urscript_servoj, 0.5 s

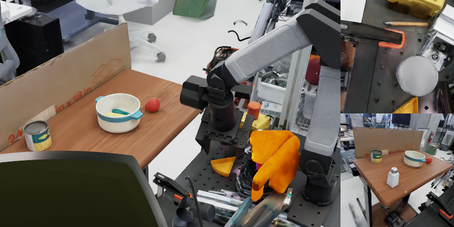R joints 6 91 49 -46 25 83, 249 -6 13, 7 -42 -91, -98 -21 3, 74. Camera -110 744 687, 47 -68 -56, -82 -57 0
servoj([0.1091, 1.5836, 0.8475, -0.8097, 0.4413, 1.4558])
rq_move(0)

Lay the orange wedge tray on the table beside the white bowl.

servoj([0.1410, 1.6190, 0.7913, -0.7026, 0.4866, 1.4812])
